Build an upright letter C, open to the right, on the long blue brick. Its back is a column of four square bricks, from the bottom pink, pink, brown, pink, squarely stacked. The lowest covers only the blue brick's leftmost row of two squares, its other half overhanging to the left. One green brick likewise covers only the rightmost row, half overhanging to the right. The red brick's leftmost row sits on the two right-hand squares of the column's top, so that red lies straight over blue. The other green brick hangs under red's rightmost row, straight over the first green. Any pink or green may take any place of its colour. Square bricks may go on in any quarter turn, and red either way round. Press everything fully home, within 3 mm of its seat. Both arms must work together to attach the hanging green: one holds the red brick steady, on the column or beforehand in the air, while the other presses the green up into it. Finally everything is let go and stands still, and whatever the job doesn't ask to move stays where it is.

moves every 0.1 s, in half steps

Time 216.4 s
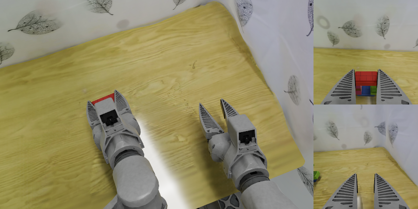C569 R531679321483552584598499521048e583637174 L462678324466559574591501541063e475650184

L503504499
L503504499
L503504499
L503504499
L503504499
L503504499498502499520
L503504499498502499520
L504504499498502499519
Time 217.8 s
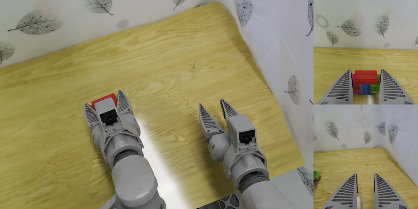C569 R531679321483552584598499521048e583637174 L462677323467560573592501540081e475650185

L509444486
L516444467
L529448442
L536454423
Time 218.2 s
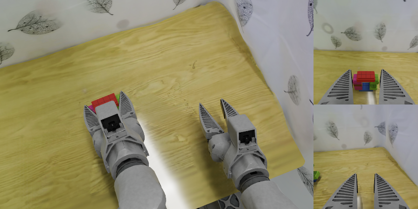C569 R531679321483552584598499521048e583637174 L466666316467559574592501540081e480650184

L531464426
L524472436e540494454
Re497502501 L511486464e523496472
L512492476
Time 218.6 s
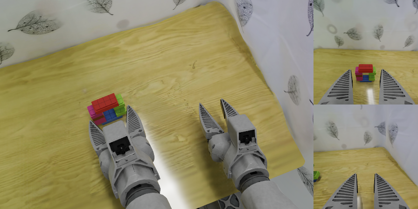C569 R531679321483552584598499521048e583637174 L470661306467559573592501540081e486650177

Re497502501 L504494487e497500489
L507492483
L502494488
L502498492
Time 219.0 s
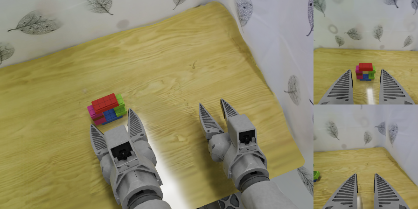C569 R531679321483552584598499521048e583637174 L471660304467560573592501540081e486650175

hold
hold
hold
hold
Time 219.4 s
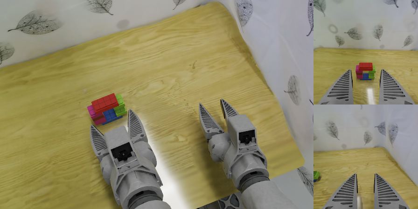C569 R531679321483552584598499521048e583637174 L471660303467560573592501540081e486650175

hold
hold
hold
hold
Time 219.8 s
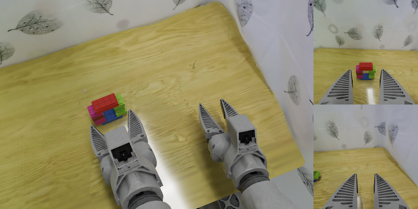C569 R531679321483552584598499521048e583637174 L471660303467560573592501540081e486650175

hold
hold
hold
hold
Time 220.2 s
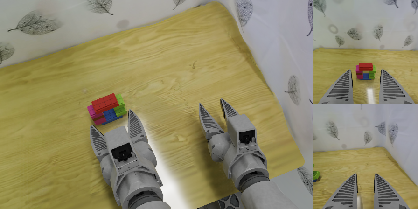C569 R531679321483552584598499521048e583637174 L471660303467560573592501540081e486650175

done
